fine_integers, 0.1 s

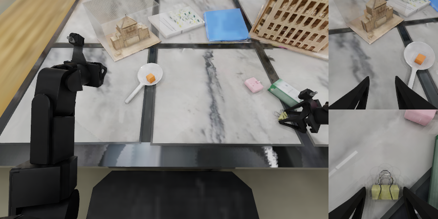R 482 -435 13, 38 44 -81, 76 -65 0, 58. L 591 255 152, 81 -14 -56, -17 -98 0, 41. Base. Camera 220 25 515, 50 1 -86, 1 -100 -1
48160,-43526,1341,-25196,-11597,-8094,5849,59076,25490,15238,26982,-2356,14237,4096,0,0,0

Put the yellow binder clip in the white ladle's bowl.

48251,-43543,1346,-25221,-11557,-8141,5026,59078,25486,15217,26983,-2357,14233,4186,0,0,1
